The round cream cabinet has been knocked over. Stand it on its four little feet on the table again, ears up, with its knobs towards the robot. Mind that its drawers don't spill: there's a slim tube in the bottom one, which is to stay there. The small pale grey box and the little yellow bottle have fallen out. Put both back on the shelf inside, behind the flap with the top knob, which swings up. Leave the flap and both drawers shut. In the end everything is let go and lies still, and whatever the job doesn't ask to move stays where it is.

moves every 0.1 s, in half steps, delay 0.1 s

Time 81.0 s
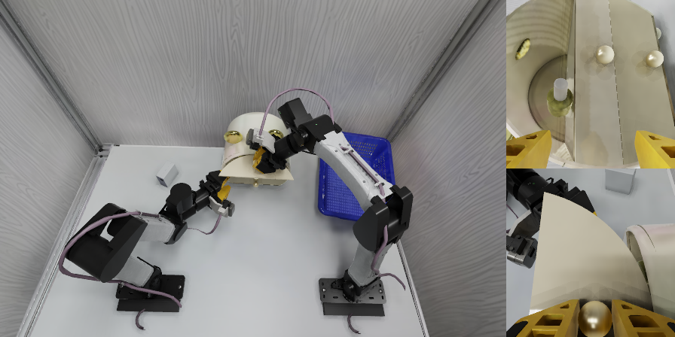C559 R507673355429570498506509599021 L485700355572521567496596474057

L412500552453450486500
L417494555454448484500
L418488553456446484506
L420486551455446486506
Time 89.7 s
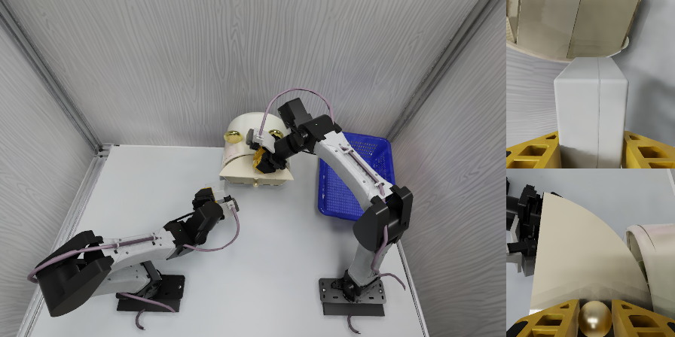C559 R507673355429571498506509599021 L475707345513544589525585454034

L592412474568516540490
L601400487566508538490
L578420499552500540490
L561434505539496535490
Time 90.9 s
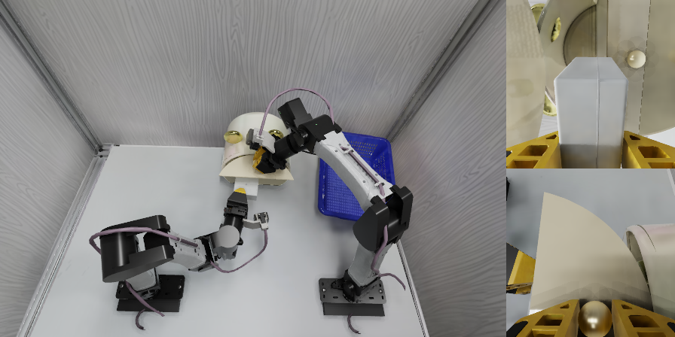C559 R507673355429571498506509599021 L498691341522503598498600497034

L500486502
L500486502
L500486502
L500486500
L500486500
L500486502
L500486502
L500486502
L500486500
L500486500
L500486502
L502486502
L502486500
L502486500
L502486502
L502486502
L502486500
L502486500
L502486502
L505480512
R500502500 L510474521
L513472535
L514470551
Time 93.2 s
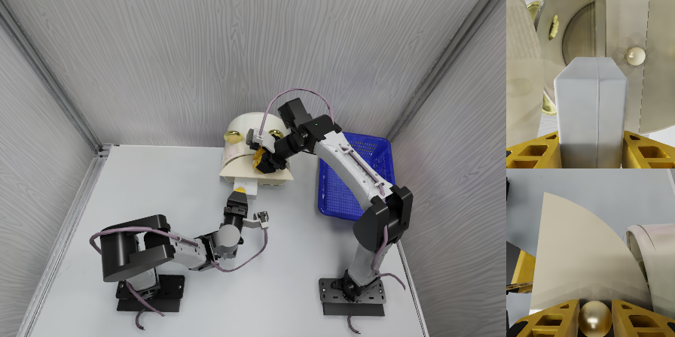C559 R507673355429571498506509599021 L498691342520504598497600497034

L515474559
L519480561
L521484560
L523484560502506498490
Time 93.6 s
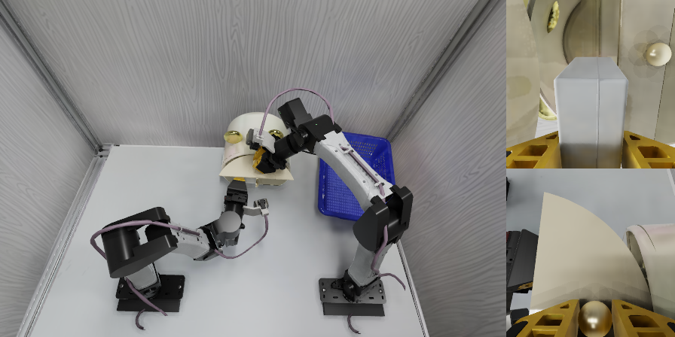C559 R507673355429571498506509599021 L497690351517503598499600497034

L523486556502506500490
L521486554502506500490
L518488551504508498490
L518490547504506498490
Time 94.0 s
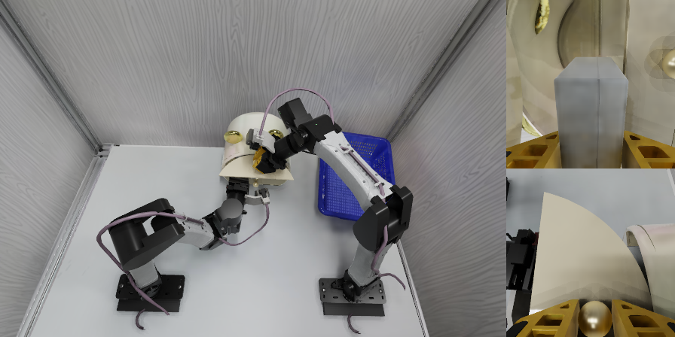C559 R507673355429571498506509599021 L498690360517504598498600496034

L519492536504506498490
L518490527504506496490
L516492519504506498490
L513494513504506498490
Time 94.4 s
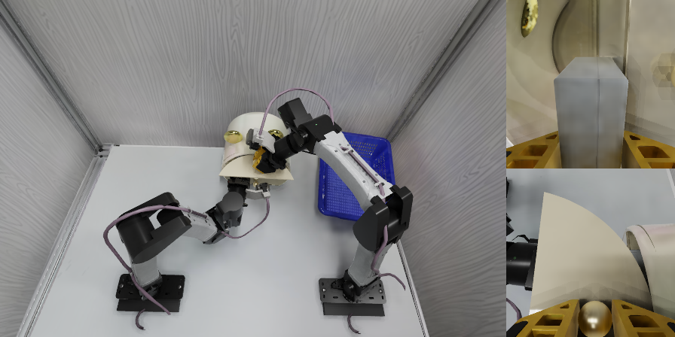C559 R507673356429570498506508599021 L499692365518504598499600497034

L511494511
L511492509
L511492509502504502529
L509492509502502500529
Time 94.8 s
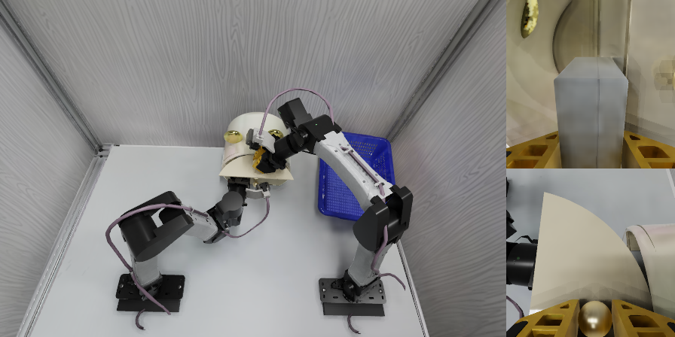C559 R507673356429570498506508599021 L499692365519503598500600497036

L509492509502502500524
L509488507
L509486507
L509486509
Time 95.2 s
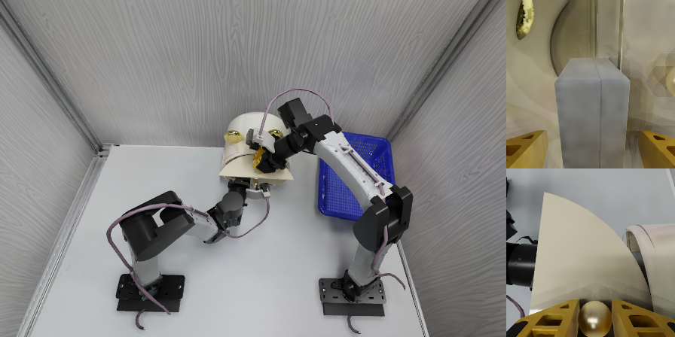C559 R507673356429570498506508599021 L499693365519503598499600497061

L503490494500502500500
L498496478500500502500
L499494462
L499490448
L500476456
L495470466505498494500
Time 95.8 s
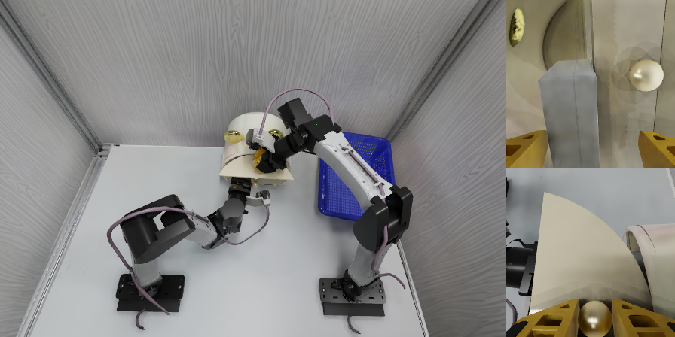C559 R507673356429570498506508599021 L500696360521506598495600495061

L492470483505496494500
L493474491503496494500
L495476494503498494460
L496476496503498494460
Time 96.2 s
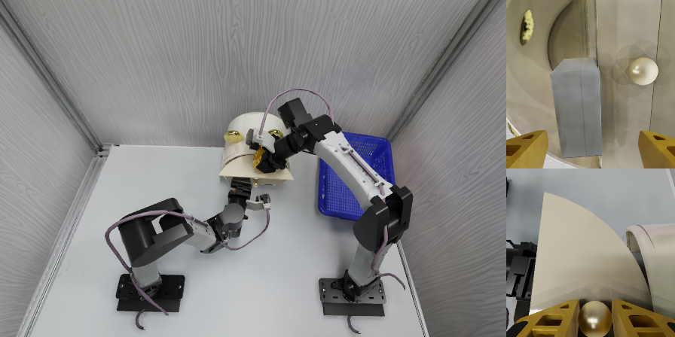C559 R507673356429570498506508599021 L500695357520505598496600495052

L498476496503500494460
L498476496503500494478
L498476496503500494494
L498476496503500494500
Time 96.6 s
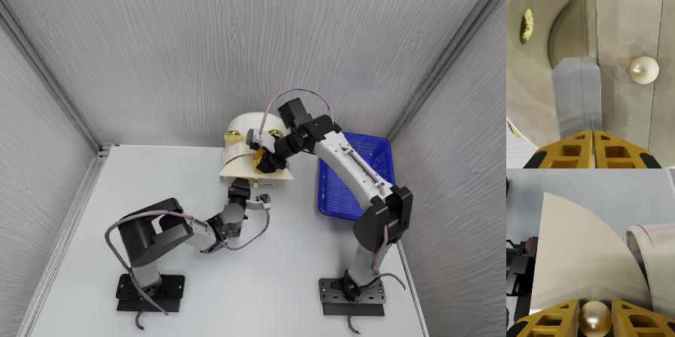C559 R507673356429570498506508599021 L500695357519505598496600495000

L498476496503500494500
L500480496
L509478507502500496500
L518472519503502494500
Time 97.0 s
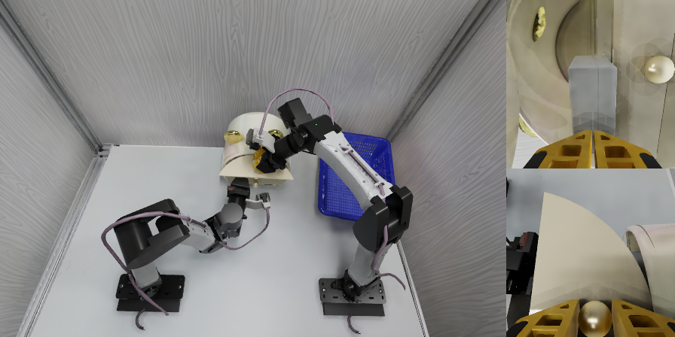C559 R507673356429570498506508599021 L499692357520503598498600497000

L521474530502502496500
L526474540
L520482544
L518488547
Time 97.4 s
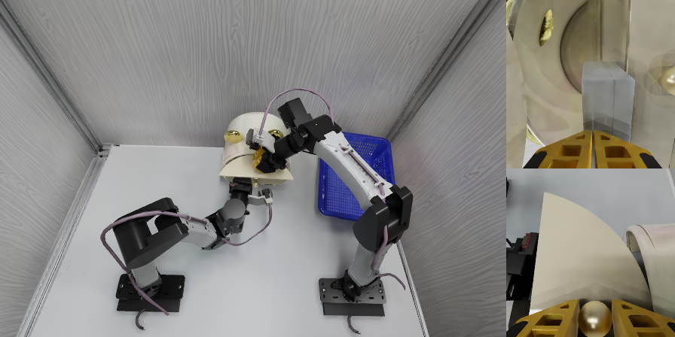C559 R507673356429570498506508599021 L501689360519503598499600497000

L518496545
L516504545
L516510543499504506500
R499500494 L516510547498504504500
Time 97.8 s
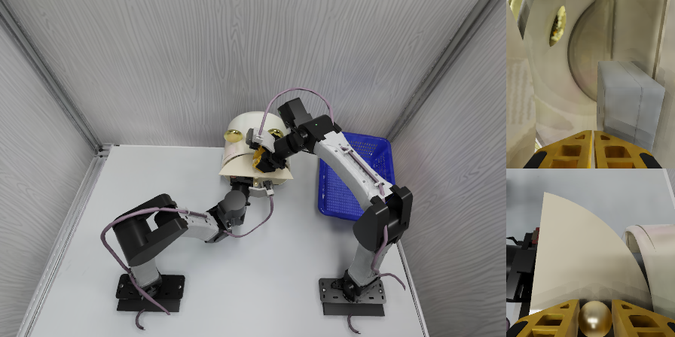C559 R507673357429571500507507600021 L502687365519501598501600499000

R499500490 L516508545498504504500
R499498488494498501500 L512508543498504504500
R494498482494496503500 L504512524497506506500
R494496480492494503500 L497516508497508506500
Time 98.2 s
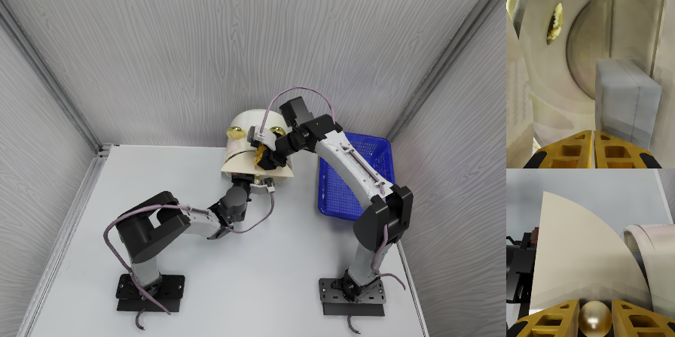C559 R508673359430571503509505599021 L503687367520502598501600498000

R494496478492494503500 L490516481497520506500
R494496478492494503500 L484518451499532508500
R494496478492494503500 L470514436501546506514
R494496478492494503500 L468500433502558504509
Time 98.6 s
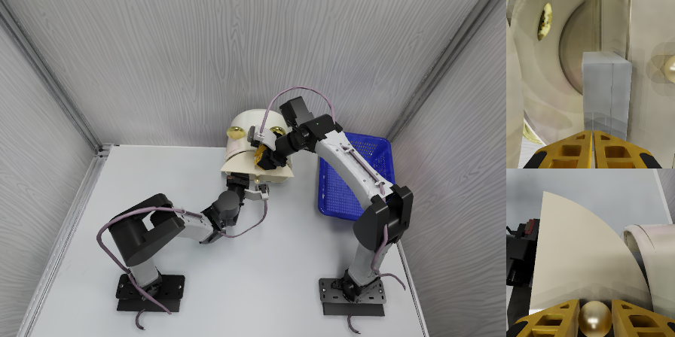C559 R508673359430571503509504599021 L499690362528504596498600497002

R494496478492494503500 L459498445502570504517
R494496478492494503500 L462498451502580504510
R492496481492496503500 L459502449502588504525
R492496481492496505500 L461504439502596504519
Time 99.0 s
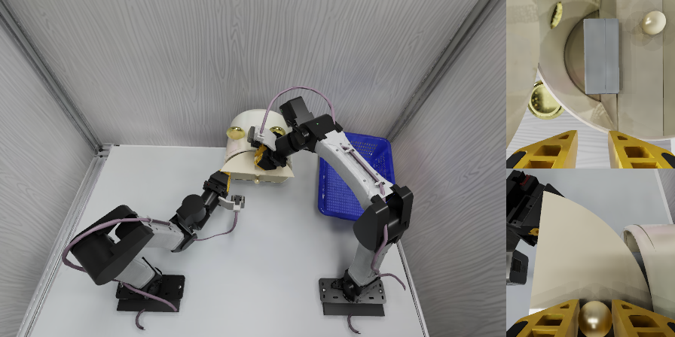C559 R508673359430571503508504600021 L485690357551504586498600497025

R492496483492496505500 L450502428502594504532
R492496483492496503500 L441498421502592504523
R492496483492496503500 L458490427505580506520
R493496485494496505500 L477484440506568505510
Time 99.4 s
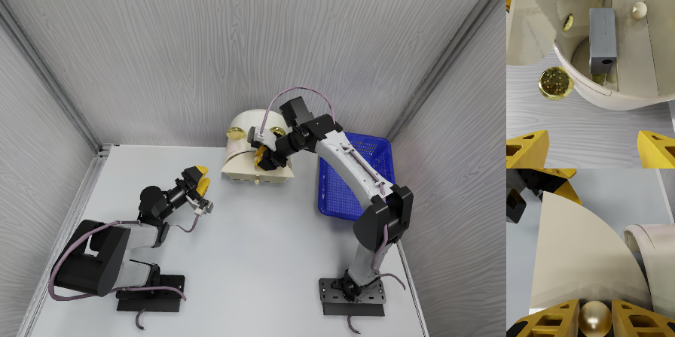C559 R508673358430571502508505600021 L469688354575503566497600499063

R493496487494498505500 L500482454508552503505
R493496487494498505500 L508482473508536501500
R493496487494498505500 L511498483500522500500
R493496487494498503500 L507510491496512500500
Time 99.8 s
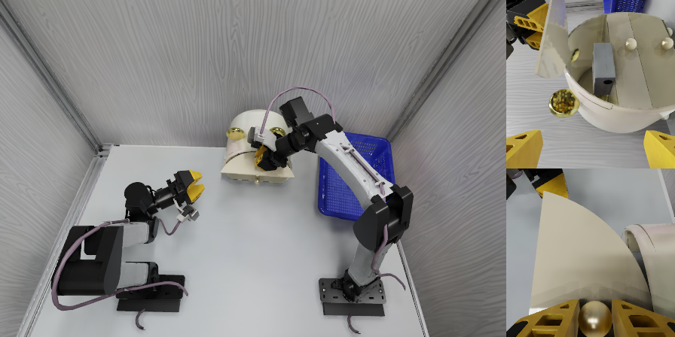C559 R508673358430571502508505600021 L468687347587502548497600501070

R493496487494498503500 L502510500496506500500
R493496487494498505500 L502510502
R493496487494498505500 L500508502
R493496487494498503500 L500508502
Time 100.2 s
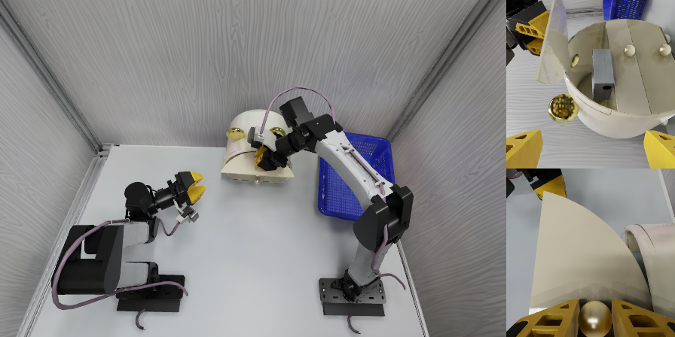C559 R508673358430571502508505600021 L468687347588502547497600500070

R493496487494498503500 L502508502
R493496487494498505500 L502508502
R493496487494498505500 L500506502
R493496487494498503500 L500506502
R493496487494498503500 L500506502
R493496487494498505500 L500506502
R493496487494498505500 L502506502
R493496487494498503500 L502506502
R493496487494498503500 L500506502
R493496487494498505500 L500506502
R493496487494498505500 L500506502
R493496487494498503500 L502506502
R493496487494498503500 L502506502
R493496487494498505500 L500506502
R493496487494498505500 L500506502
R493496487494498503500 L500506502
R493496487494498503500 L500506502
R493496487494498505500 L500506502
R493496487494498505500 L502506502
R493496487494498503500 L502506502
R493496487494498503500 L500504502
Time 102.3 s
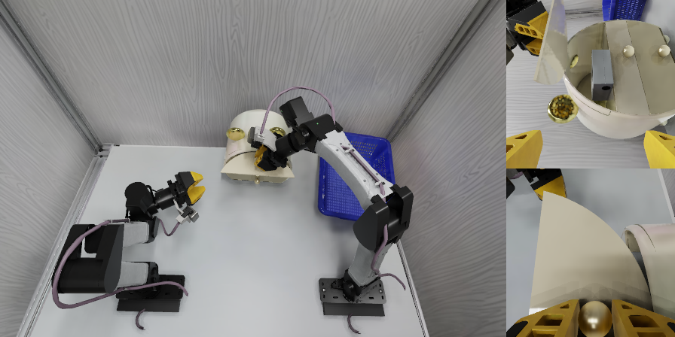C559 R508673358430571502508505600021 L468688347589503546497600500070

R493496487494498505500 L500504502
R493496487494498505500 L500504502
R495498494498498502500 L514518503494496501495
R500500502500500500500 L529532506490488503495
L556544517488468503479
L569550534488448505482
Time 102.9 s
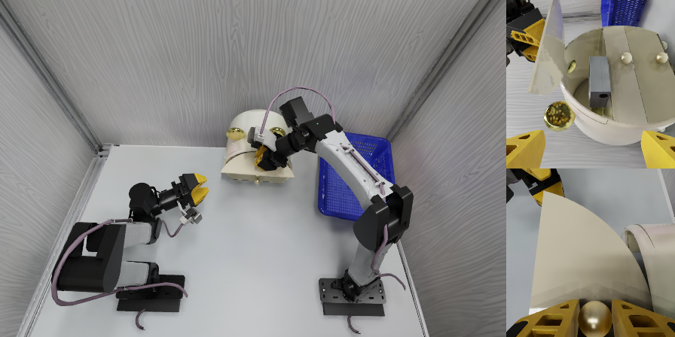C559 R508673358430571502508505600021 L473689345589503546497600499061

L579532557492430503474
L575512578496414500482
L567498582502404498474
L557488581506400495482
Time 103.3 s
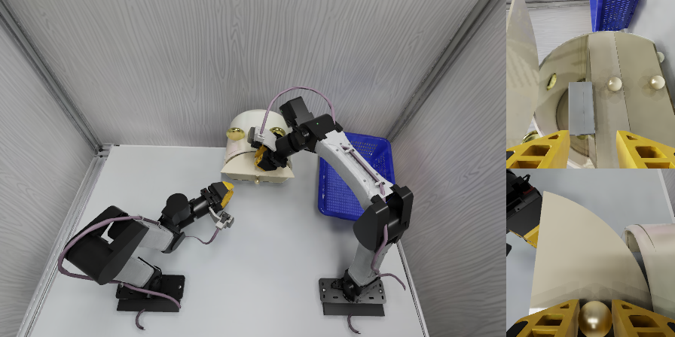C559 R508673358430571502508505600021 L493695346579508561494600496026

L538496573502404496485
L526498566502410496492
L508500564502428496492
L495504559500448496500
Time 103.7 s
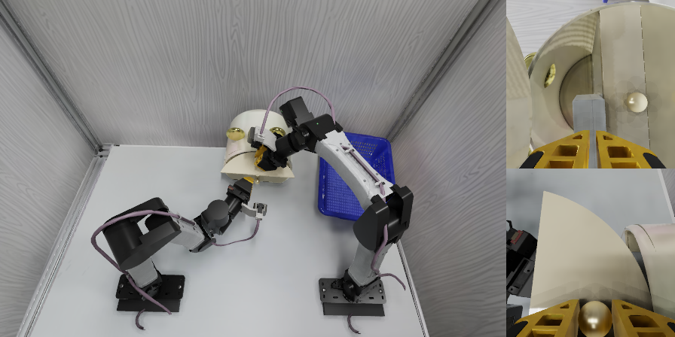C559 R508673358430571502508505600021 L507693354551504586496600498002

L486508547498468498500
L493506537498482498500
L498506524498490498500
L498508520498494500500
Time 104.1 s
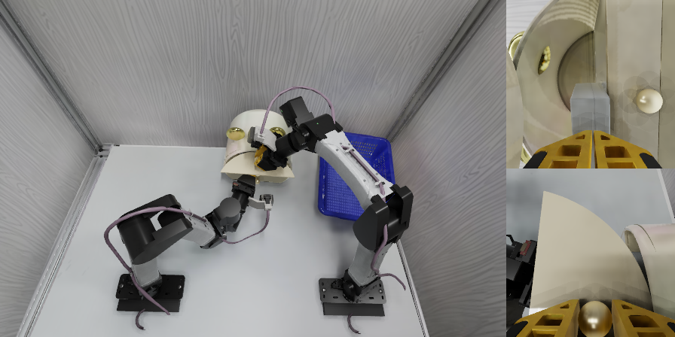C559 R508673358430571502508505600021 L507693359538503592497600498000

L495502512498494498500
L491496507500494498500
L493494507500494498500
L493494507
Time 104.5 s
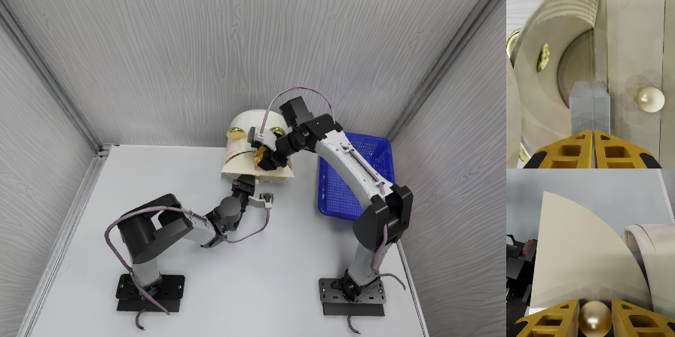C559 R508673358430571502508505600021 L506693360537503593497600498000

L495494506
L495494506
L495494506
L495494506
L495494506
L496494504
L496492504
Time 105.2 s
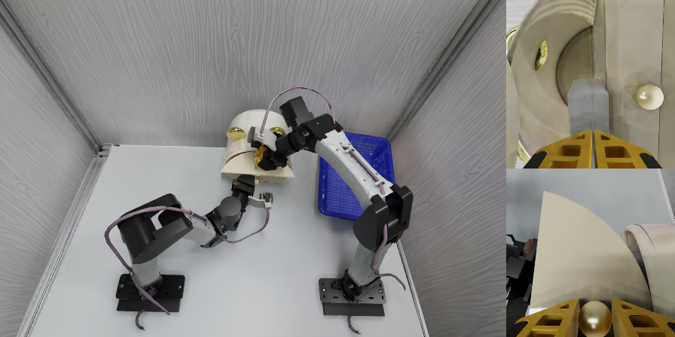C559 R508673358430571502508505600021 L506693360536504593496600497000

L498492504
L500492504
L500492504
L500492504
L500492504
L500492504
L500492502
L502492502
L502492502
L502492502
L502492502
L502492502
L502492502
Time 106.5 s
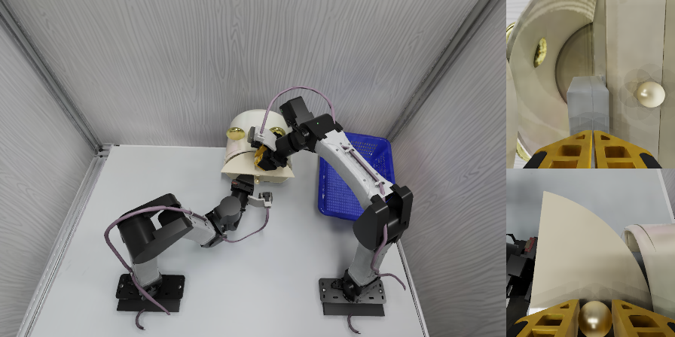C559 R508673358430571502508505600021 L505693360535504594497600497000

L502494502
L500498500
hold
hold
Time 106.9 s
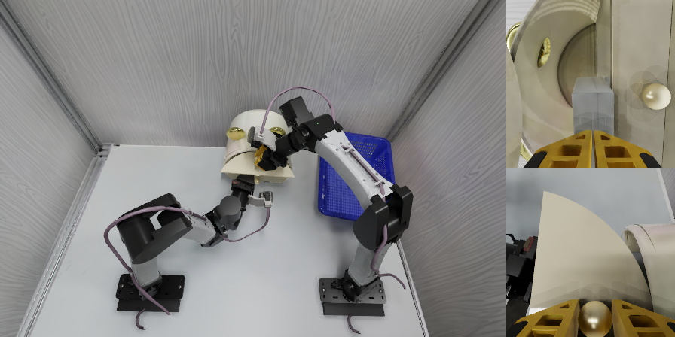C559 R508673358430571502508505600021 L505692360535503594498600498000

L502500504
R500502500 L503498510
L503498514
L503500516
L505504514
L507506513
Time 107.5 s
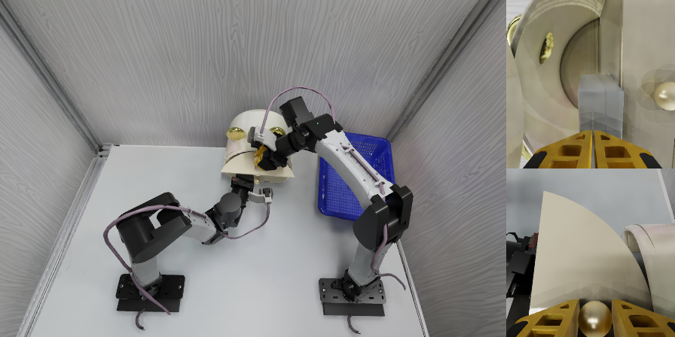C559 R508673358430571502508505600021 L505691363533502594499600498000

L509510513
L511512511498506502500
L511516513498506502500
L513520513498506504500
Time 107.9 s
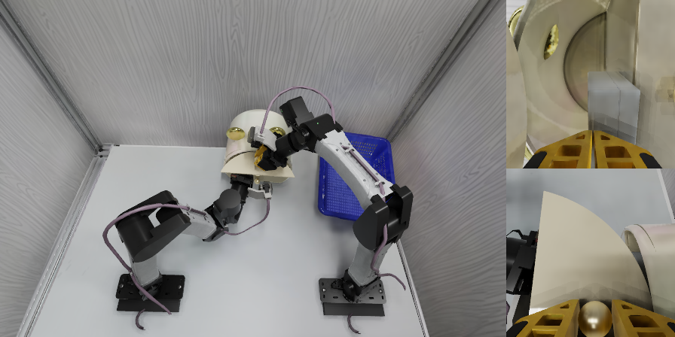C559 R508673358430571502508505600021 L504689365532501595500600499000

L513522513496506504500
L513526513497506506500
L513528515497506506500
L513530515497506506500
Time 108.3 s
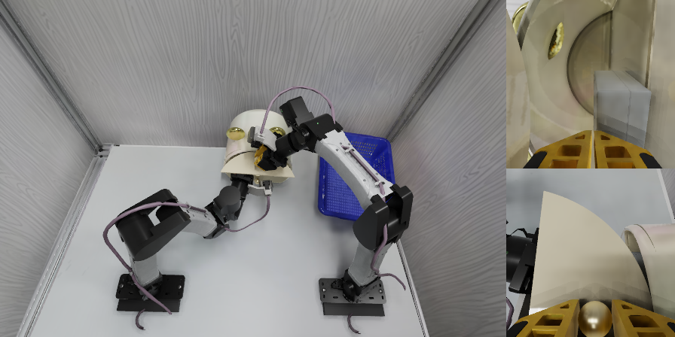C559 R508673358430571502508505600021 L504688368532499595501600500000

L513532515495506506500
R500500500 L500500500500500500500
L500500500
hold
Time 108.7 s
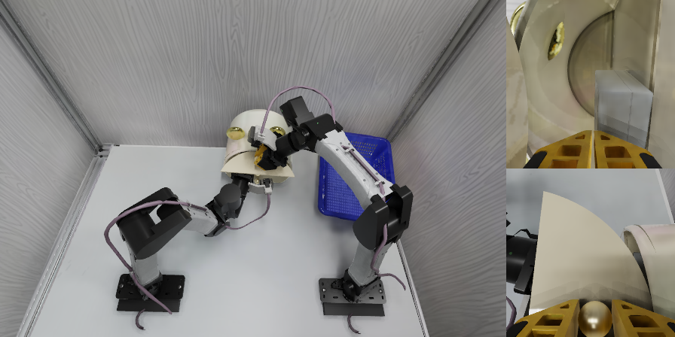C559 R508673359430571502508505600021 L505687369532499595501600500000

hold
L502506496498504502500
L503510492498506504500
L503516490497508508500
L501522490495508510500
L503532488493508513500
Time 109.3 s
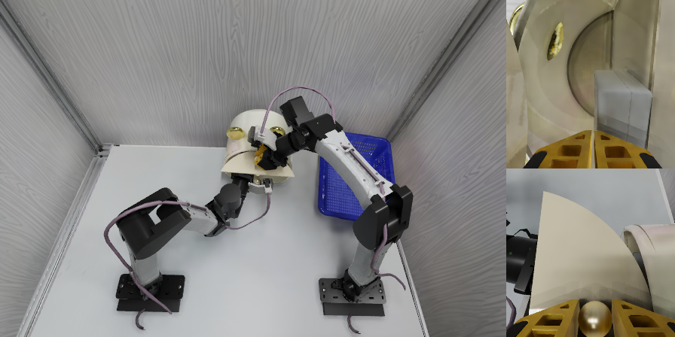C559 R508673359430571502508505600021 L505688369532500595501600500000

L503540490495508512500
L501540490495508510500
L503544490495506510500
L503546490495506510500
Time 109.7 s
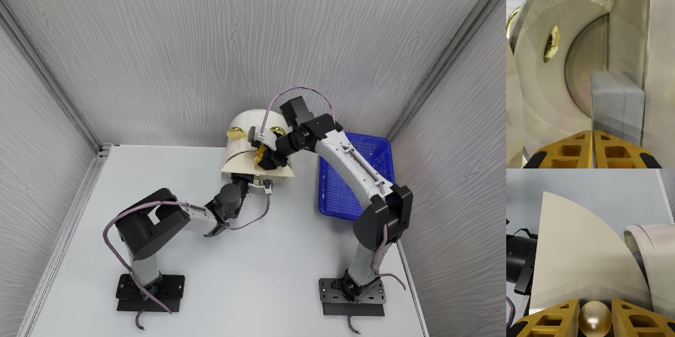C559 R508673359430571502508505600021 L505688368533501594500600499000

L503548490495506510500
L503554490493504513500
L503552490493504513500
L503548490495504512500
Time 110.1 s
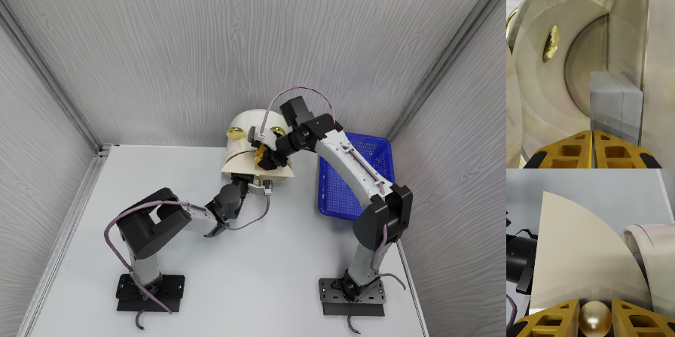C559 R508673359430571502508505600021 L505689368533501594500600499000

L503540492495504508500
L503534494497504508500
L506528495497504506500
L506528495497504506500
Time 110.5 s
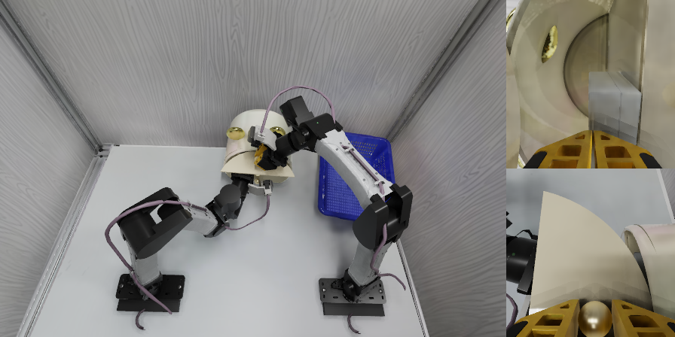C559 R508673359430571502508505600021 L505689368533500594500600499000

L506530495497504506500
L506530495497504506500
L506530495497504506500
L506530495497504506500
L506530495497504506500
L504528496497504508500
L504520496497502506500
L501514494
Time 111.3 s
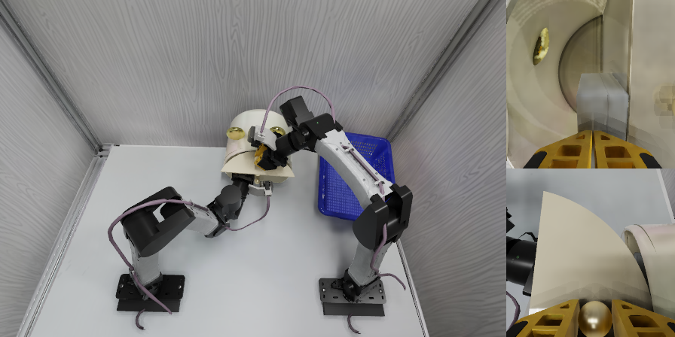C559 R508673359430571502508505600021 L505691369534501594500600499000

L502512496
L500512496
L500512496
L500512496
L500512496
L502512496
L500512496
L500510496
L498508498
L498508498
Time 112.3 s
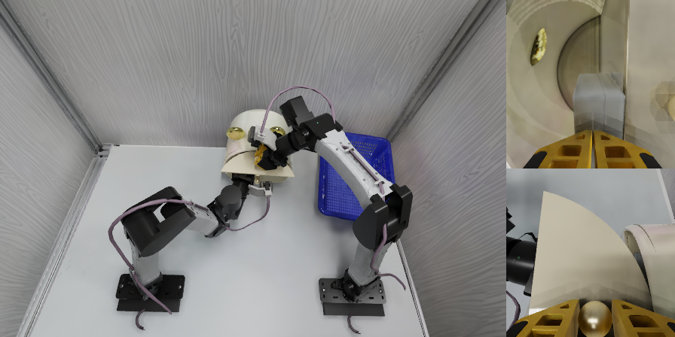C559 R508673359430571502508505600021 L505691369534502594499600498000

L498508498
L500508498
L500508496
L500508498
L498508498
L498508498
L500506504
L501504508
L503502510
L505498514
L506492520502502502500
L506488522
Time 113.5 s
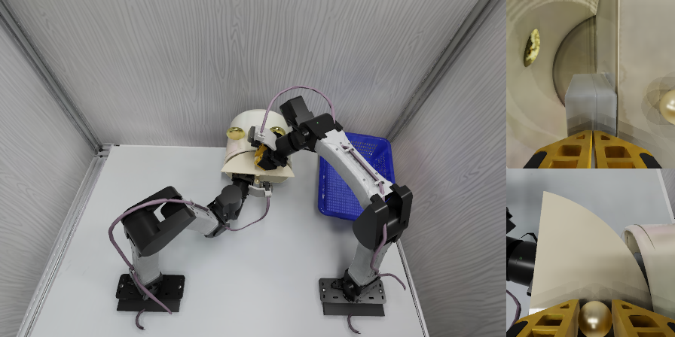C559 R508673359430571502508505600021 L505693369534503594498600497000

L506488524
L506488526
L506490522
L506490520
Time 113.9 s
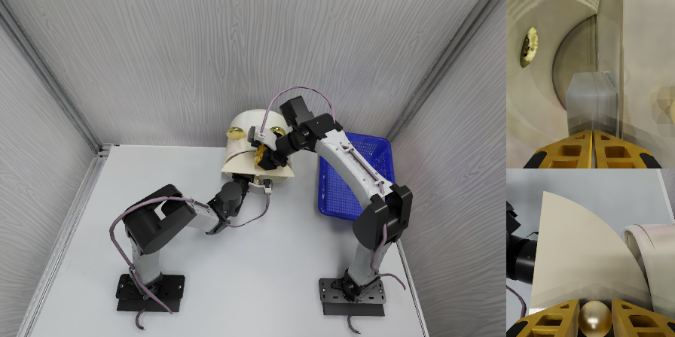C559 R508673359430571502508505600021 L506692371535503594498600498000

L506490518
L505490516
L505490512
L503494506
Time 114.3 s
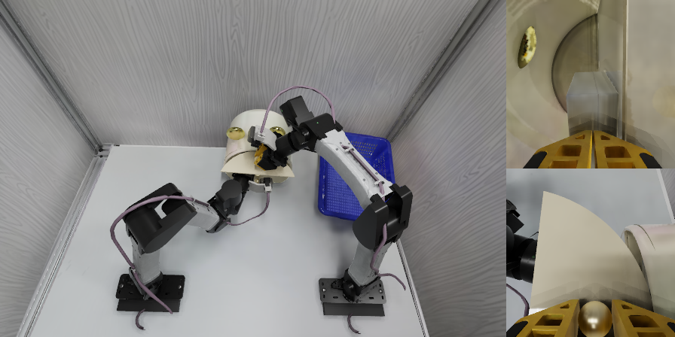C559 R508673359430571502508505600021 L506692372535503594498600498000

L502498502
L502500500
hold
hold
hold
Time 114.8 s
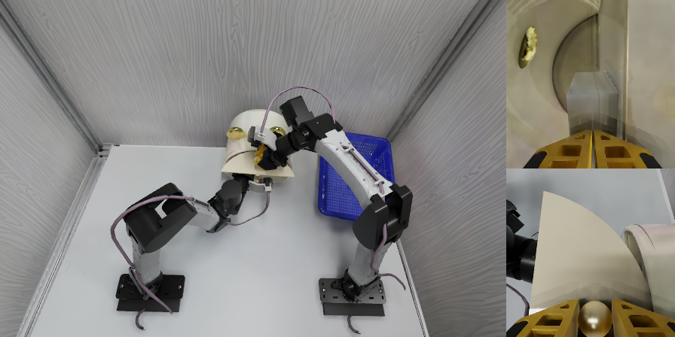C559 R508673359430571502508505600021 L506692372535503594498600498000

hold
L497504492498500502500
L492508483494500505500
L489504467494504505500
L486496453494508505500
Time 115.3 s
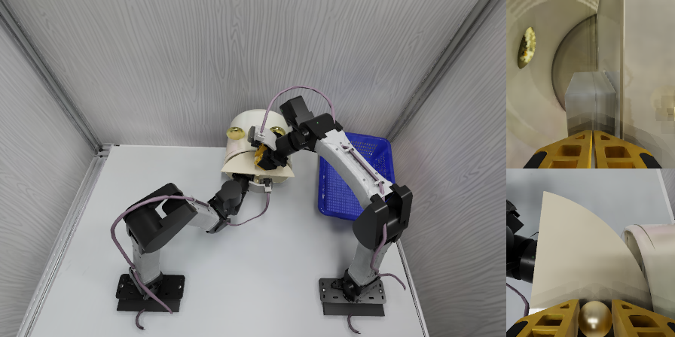C559 R508673359430571502508505600021 L505693371535504594496600497000

L471482444498518500514
L459466441502526496506
L447464442501546494511
L439466449503560494507
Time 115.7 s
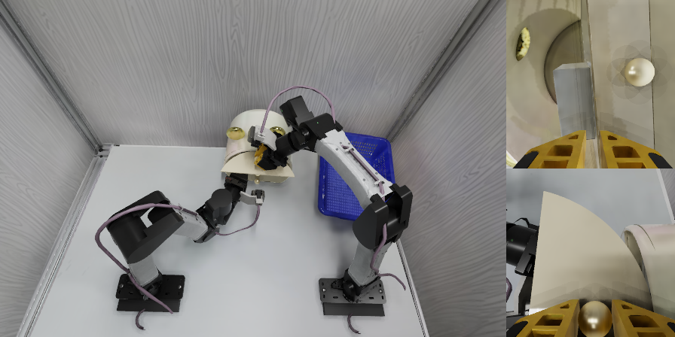C559 R508673359430571502508505600021 L499695363543510590492599493008

L433470450501576494527
L441476441502590496521
L434476431502594496535
L427478420502594496526
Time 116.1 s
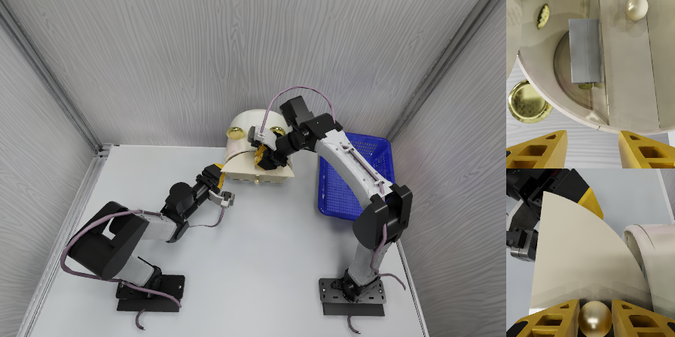C559 R508673359430571502508505600021 L481692361564509576494600494041

L445468424506582497523
L468458435512572497511
L497458448514554497505
L507464467512534499500
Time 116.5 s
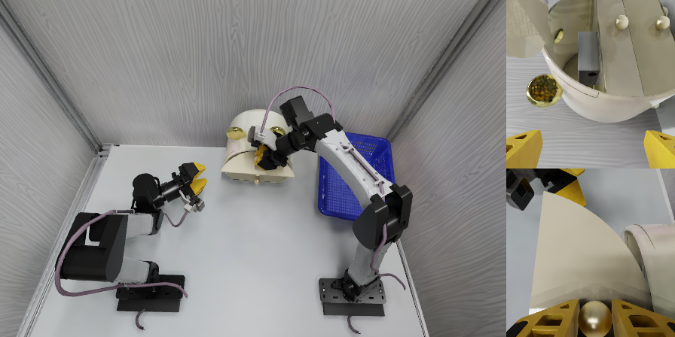C559 R508673359430571502508505600021 L468690356584507554494600495070

L512484473506522499500
L507488483504512500500
L503488490504508500500
L501488494504504500500
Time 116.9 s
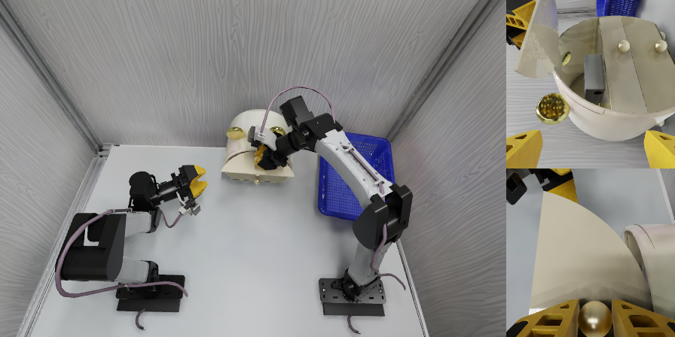C559 R508673359430571502508505600021 L470689352590506544495600497070

L500488496
L500488498
L500488498
L500488498
L500488498
L500488498
L500488498
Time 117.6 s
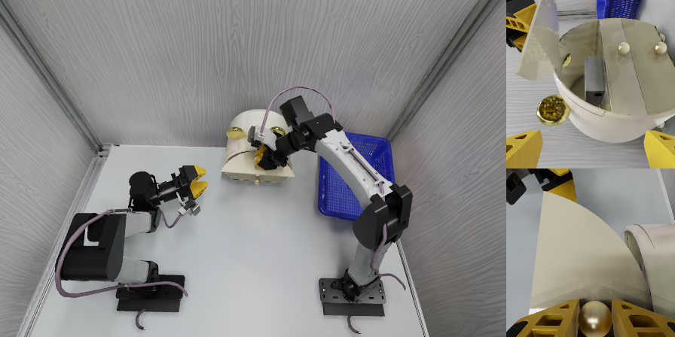C559 R508673359430571502508505600021 L470689352590506543495600497070

L498488498
L498492500
L498496502
hold
